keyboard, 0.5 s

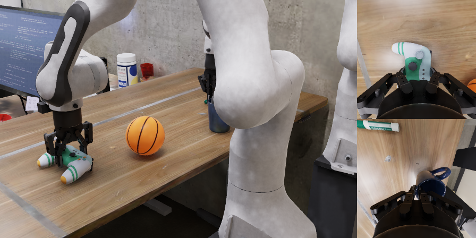R 113 482 1391, -9 98 -16, 73 -4 -68, 8. L -298 549 1091, 0 100 0, 72 0 69, 64. Camera 579, 0 37 93, 100 0 0

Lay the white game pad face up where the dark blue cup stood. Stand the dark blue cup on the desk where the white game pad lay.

R> a1 r59 w1 x8 L> a1 r51 x40
